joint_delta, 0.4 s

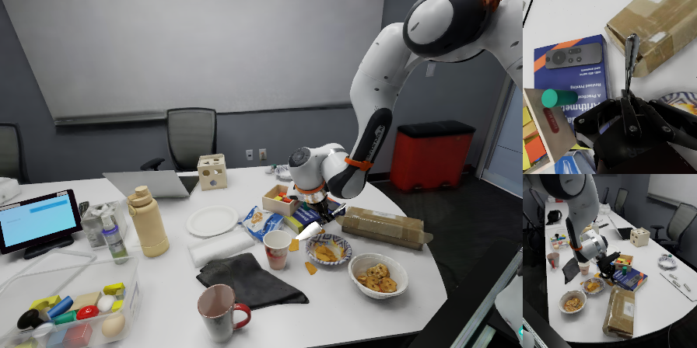R joints -8 41 13 -117 -68 141 -14, 560 -18 61, 10 -46 -88, -96 19 -21, 7. Camera 18 590 630, 77 -48 -42, -56 -83 -7

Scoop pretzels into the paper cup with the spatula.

R522477466453384569647494
